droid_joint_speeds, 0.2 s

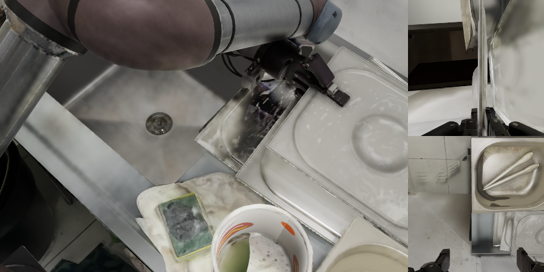R joints 45 -127 111 -94 -71 -41, 370 -344 415, 46 0 -89, -1 100 0, 88. L joints 85 -33 63 7 -185 133, 643 96 110, -1 -100 -5, 9 5 -99, 11. Camera 154 -5 758, 36 32 -88, 66 -75 0

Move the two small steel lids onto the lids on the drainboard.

[0.00, 0.00, 0.00, 0.00, 0.00, 0.00, 0.00, -0.06, 0.07, -0.14, 0.80, -0.26, 0.56, 1.00]
